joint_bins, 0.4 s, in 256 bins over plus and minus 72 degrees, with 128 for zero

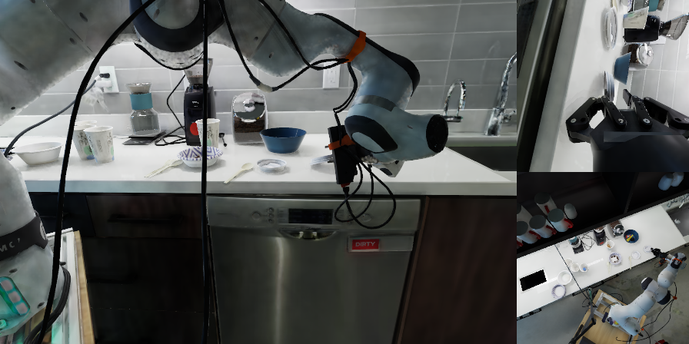R joints -11 58 -12 -68 78 93 -38, 753 -5 53, 20 91 -36, 6 36 93, 40. Camera 141 -564 297, 51 79 -34, 84 -55 -3

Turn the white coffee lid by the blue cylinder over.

134 125 122 126 120 135 132 114
